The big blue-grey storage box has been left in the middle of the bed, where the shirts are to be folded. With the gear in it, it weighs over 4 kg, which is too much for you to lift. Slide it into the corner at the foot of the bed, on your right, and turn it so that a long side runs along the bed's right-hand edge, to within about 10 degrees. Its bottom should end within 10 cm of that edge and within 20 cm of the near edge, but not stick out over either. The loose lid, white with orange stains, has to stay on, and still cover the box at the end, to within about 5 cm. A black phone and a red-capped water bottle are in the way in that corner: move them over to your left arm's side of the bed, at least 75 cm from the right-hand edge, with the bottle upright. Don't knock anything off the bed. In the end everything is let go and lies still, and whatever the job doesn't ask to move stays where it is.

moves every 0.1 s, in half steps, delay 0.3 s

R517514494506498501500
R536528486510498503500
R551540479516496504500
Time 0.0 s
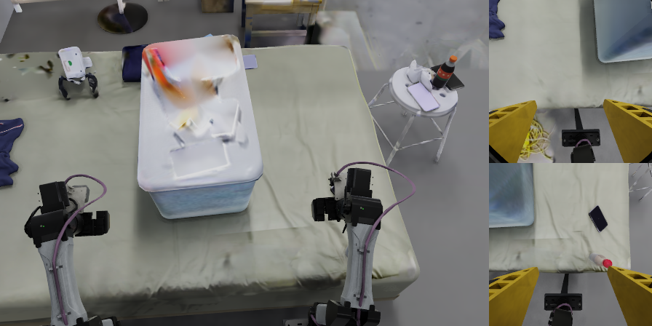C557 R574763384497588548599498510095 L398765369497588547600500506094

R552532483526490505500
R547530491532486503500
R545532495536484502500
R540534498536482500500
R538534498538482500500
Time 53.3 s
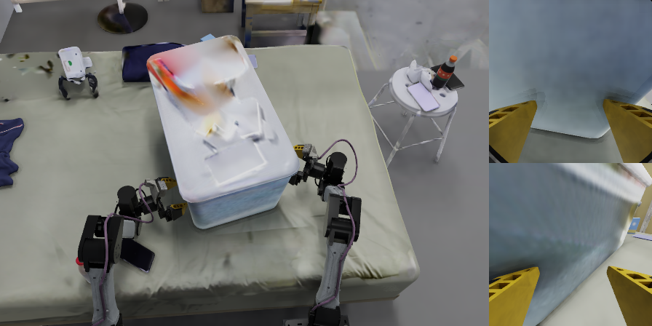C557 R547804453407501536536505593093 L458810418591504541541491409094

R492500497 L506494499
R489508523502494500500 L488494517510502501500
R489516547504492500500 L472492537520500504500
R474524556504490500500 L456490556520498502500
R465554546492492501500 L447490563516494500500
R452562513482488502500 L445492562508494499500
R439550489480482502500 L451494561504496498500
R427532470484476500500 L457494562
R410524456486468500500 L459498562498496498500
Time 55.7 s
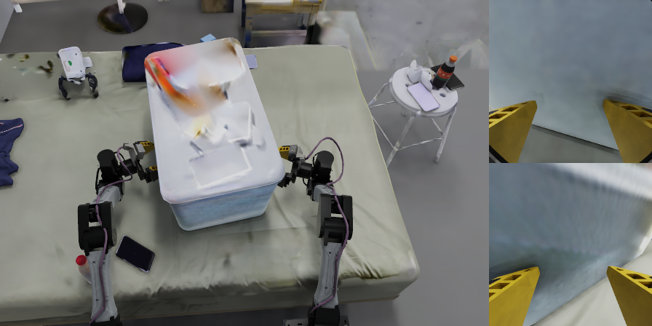C557 R534803448403500524524504597093 L436806455590501545545498411094

R388498401504454500500 L560470470506522499500
R388498401502454498500 L564470467506526499500
R387498395502454498500 L568470463506528501500
R393498406502456498500 L572470464506528501500
R394498404502456500500 L577470460508530501500
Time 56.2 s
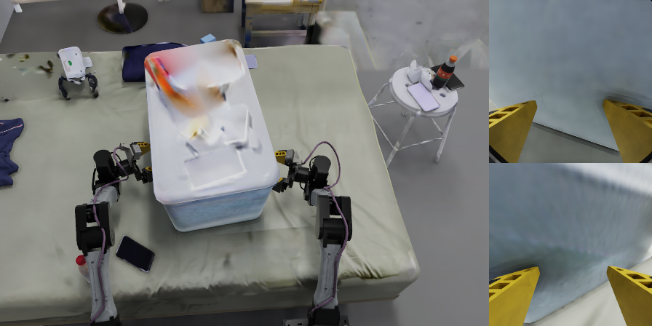C557 R530803442402500521521504598093 L432807454590501544544496410094

R394500402500458500500 L583470457506534501500
R390500398500458500500 L584470453506536501500
R394500404500458500500 L585470455506534501500
R390500404502458500500 L588470451506536501500
R390500400502460500500 L592470446506538501500
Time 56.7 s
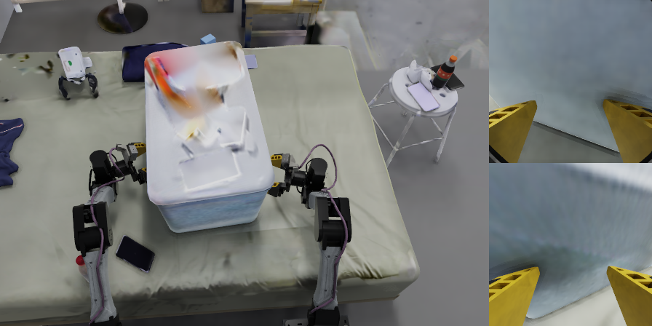C557 R527803437401500517517503598093 L430807453591501542543496410094

R389500395502462500500 L591470439506538501500
R387498391502462500500 L591470435506538501500
R389498389504466500500 L588466431508536501500
R391498388504470500500 L586464429508536501500
R395498390504474500500 L586462429510536501500
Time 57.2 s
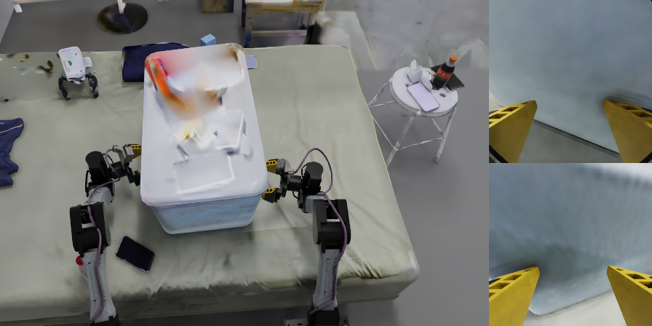C557 R522803430401500513513504599093 L427807451591501541541495409094

R400498399504478500500 L588460433512538501500
R409498412504480500500 L591458435512538501500
R419498427504482500500 L599456442512538501500
R424498436504482502500 L601454442512538501500
R426498438504484502500 L601454442512540501500
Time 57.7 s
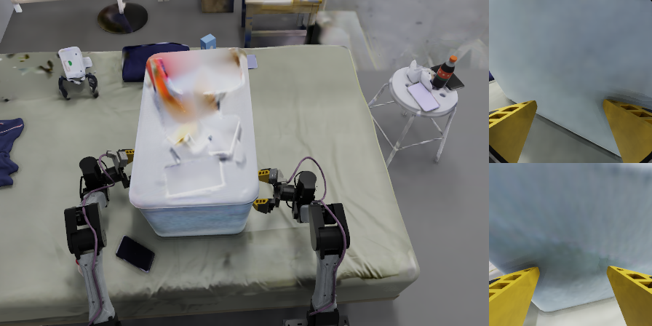C557 R516803420401501511511504599093 L422808447590501543543494410093

R426498436504484500500 L599454442512540501500
R425498434502484500500 L597454440512540503500
R423498431502484500500 L597454440512540503500
R426498436502484500500 L597454440510540503500
R432498442504482500500 L601454444510540503500
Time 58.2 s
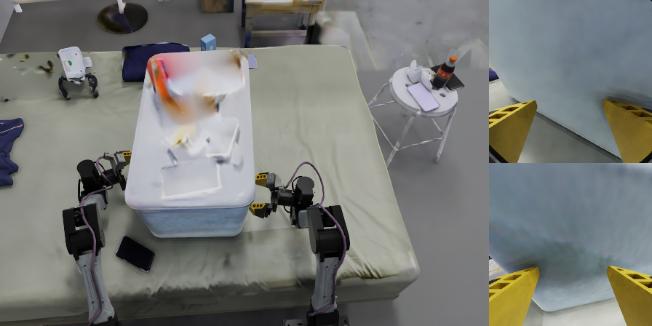C557 R514802416401500513513504599093 L421808445590500544544494410093

R435498451504482500500 L604454447510540501500
R439498453504482500500 L606454447510542501500
R438500455502482500500 L606454449510542501500
R438500455502482500500 L608454449512542503500
R438500455502482500500 L608456449512542503500
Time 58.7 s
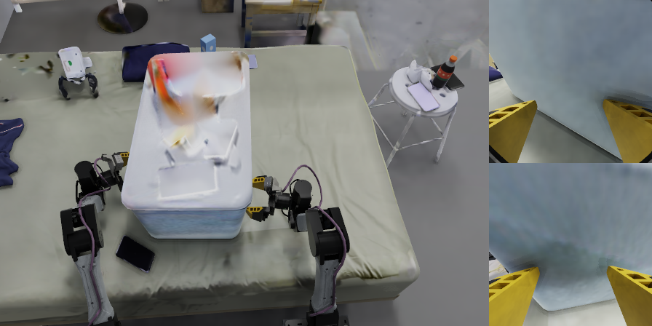C557 R512802413401501513513504599093 L419808444589501545545494411093

R438500455502482500500 L608456449510542503500
R438500455502482500500 L608456449510542501500
R438500455502482500500 L608456449510542501500
R438500455502482500500 L608456449512542501500
R438500455502482500500 L608456451512542503500
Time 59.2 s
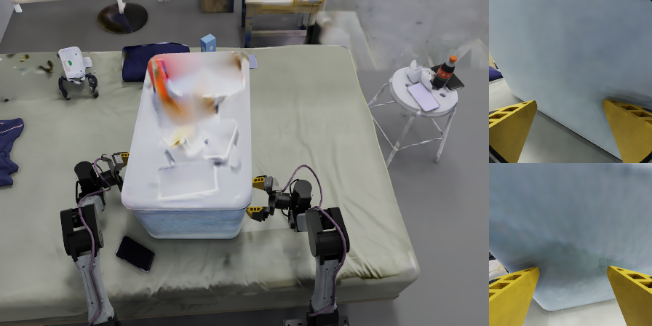C557 R512802413401501513513504599093 L419808444589501545545494411093

R438500455502482500500 L608456451512542503500
R438500455502482500500 L608458451510542503500
R438500455502482500500 L608458451510542503500
R465500466502486500500 L612458454510544503500
R490500477502490500500 L618458454510546503500
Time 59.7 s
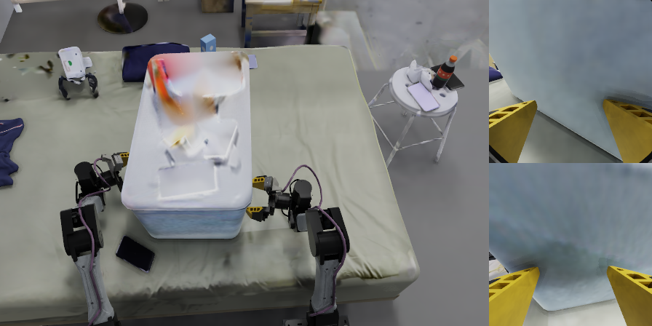C557 R512802413401501513513504599093 L419808443589500545545494411093

R511500491502494500500 L626458447510546503500
R509500491502494500500 L626458447510546501500
R529502507502500500500 L633458438510546501500
R527502511 L629458440510546501500
R539506530 L634460434510544501500
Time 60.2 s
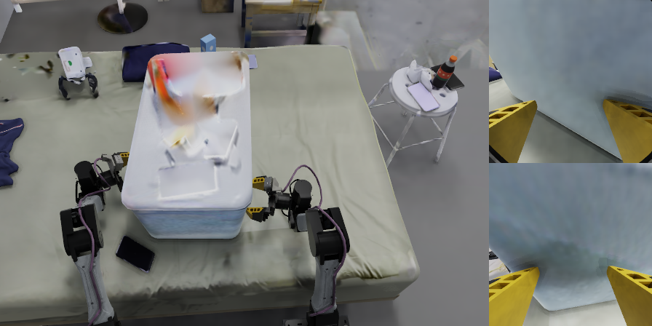C557 R512802412401501511511503599093 L420808443590501544544495410093

R527506527 L623460441510542503500
R533514544500506500500 L624458435510540503500
R538532556494508499500 L624458433510540503500
R544542573492510501500 L627460427510540501500
R546546579490512501500 L629460427510538501500
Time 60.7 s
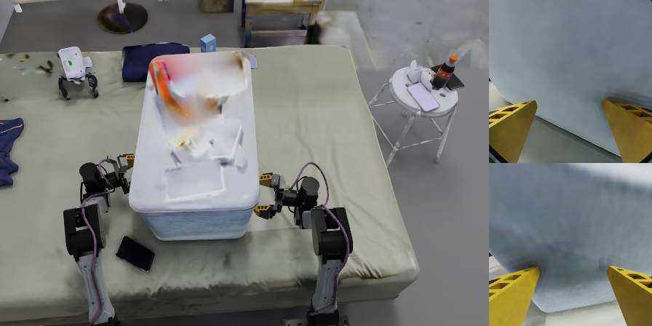C557 R518800415401500510510499599094 L425808440592500539539495408093

R546548579488512501500 L625460427510538501500
R524536559490510499500 L618460428510534503500
R504528541488506499500 L614460430512532503500
R481518512488498501500 L610460431512530501500
R464508496490494501500 L612462432510530501500
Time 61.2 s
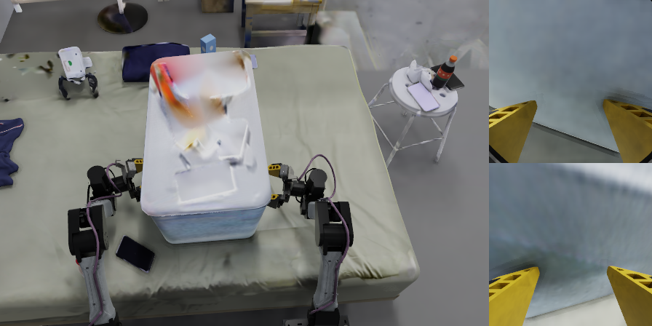C557 R525802426401499514514498599094 L432807435594500534534494406093

R469506489490494501500 L619462426512530501500
R476506481492494499500 L627462419510530501500
R474506481492494499500 L627462425512534501500
R472506481494494499500 L624462433512538501500
R480506478494496501500 L631462428512538501500
